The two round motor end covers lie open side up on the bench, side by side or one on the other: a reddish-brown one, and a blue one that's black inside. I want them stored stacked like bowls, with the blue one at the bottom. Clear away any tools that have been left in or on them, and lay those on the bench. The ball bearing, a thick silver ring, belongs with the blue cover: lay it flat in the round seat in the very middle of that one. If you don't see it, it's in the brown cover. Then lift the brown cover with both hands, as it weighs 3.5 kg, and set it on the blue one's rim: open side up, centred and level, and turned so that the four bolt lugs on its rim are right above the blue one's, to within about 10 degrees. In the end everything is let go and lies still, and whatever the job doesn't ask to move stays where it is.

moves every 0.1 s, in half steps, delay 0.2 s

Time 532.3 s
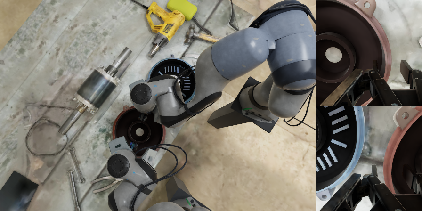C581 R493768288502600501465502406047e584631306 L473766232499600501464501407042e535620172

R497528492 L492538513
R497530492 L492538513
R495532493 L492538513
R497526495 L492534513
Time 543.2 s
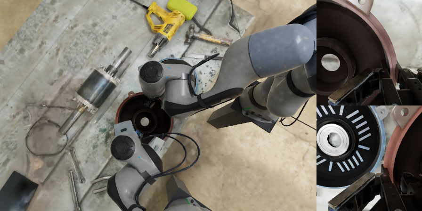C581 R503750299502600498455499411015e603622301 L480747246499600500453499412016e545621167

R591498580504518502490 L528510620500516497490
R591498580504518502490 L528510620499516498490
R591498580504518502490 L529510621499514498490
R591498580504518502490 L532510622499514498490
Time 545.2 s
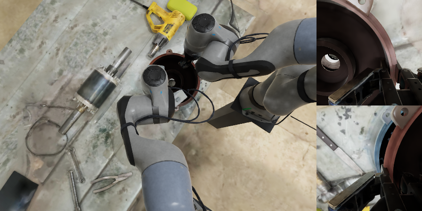C581 R541752338501600498426499433016e627620294 L501750296499600499425498434016e516626193

R521516509 L501530533502494496490
R521514509 L501526533502494496490
R520512508 L500522532503494498490
R519510509 L499518533503494498490
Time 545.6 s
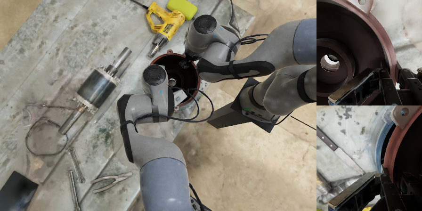C581 R541754338500600499426499433015e627620294 L502752296499600498425498434016e515627195

R519508509 L499516533503494498490
R519508509 L499516533503494498490
R519508509 L500516532503494498490
R520508508 L500516532503494498490
R520508508 L500516532503494498490
R519508509 L500516532503494498490
R519508509 L500516532503494498490
R517506507 L499514530503494498490
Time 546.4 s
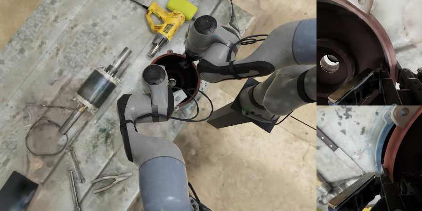C581 R542754338500600499426499433015e627620294 L502753297499600498424498435016e514628196

R518506505 L502514523503494498490
R516506501 L504512517
R513504498 L505508511
R510502498 L505506507
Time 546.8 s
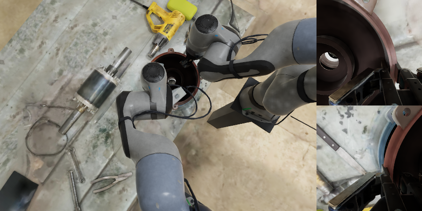C581 R542755340499600499425499434014e627620294 L501754299500600498425499433014e512629197

R510502498 L506506505
R510502498 L506504505
R510502498 L506504505
R510502498 L506504505
R510502498 L506504505
R510502498 L506506505
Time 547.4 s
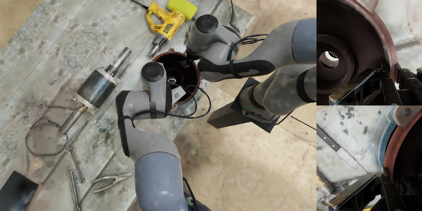C581 R543755340500600499425499433014e626620294 L501754300500600498426499433014e512629198

R510502498 L506504505
R509500499 L503504505
R506498498 L503502505
R504498499 L502500503
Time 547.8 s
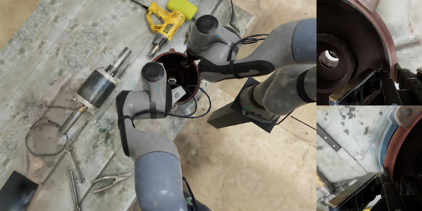C581 R543755339500600499426500432013e626620294 L501755300500600499426499433014e512630198

R502496499 L502498503
R502496499 L502498503
R502496499 L501498504
R502496499 L501498504
R502496499 L502498503
R502496499 L502498503
R503496498 L502498503
R503496498 L502498503
R505506497 L502508503
R507516495500504500490 L502518503502502499490
R508522494 L504524502
R508526494 L504530502
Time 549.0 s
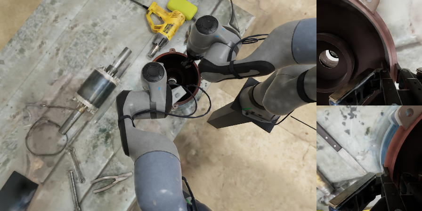C581 R544756340500600500427500432013e626620294 L501755300500600499426499433014e511630198

R504526495 L503528500
R501526494 L502526499
R498524497 L500524497
R495524496 L498522497
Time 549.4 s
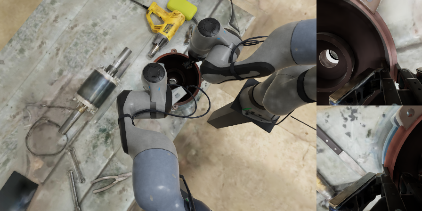C581 R545758339500600500426500432013e626620294 L502758301500600499425500434013e510631200

R495524496 L498524497
R497530495 L499528496
R497528495 L499528496
R498526494 L499526496
